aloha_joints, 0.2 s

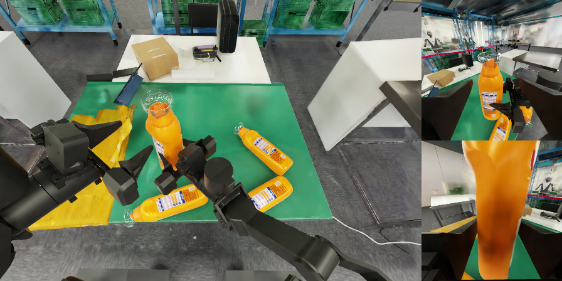R joints 40 90 41 47 -7 -1, 343 63 319, 68 73 -5, 73 -69 1, 59. L joints -16 48 56 -18 21 5, 275 109 464, 79 -59 -17, -60 -80 -2, 86. Camera 68 -34 762, 57 -2 -82, 1 -100 3
[-0.278, 0.834, 0.973, -0.318, 0.360, 0.083, 1.00, 0.695, 1.579, 0.707, 0.817, -0.119, -0.014, 0.69]

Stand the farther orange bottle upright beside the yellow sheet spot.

[-0.278, 0.834, 0.973, -0.318, 0.360, 0.084, 1.00, 0.688, 1.756, 0.821, 0.878, -0.012, -0.003, 0.22]
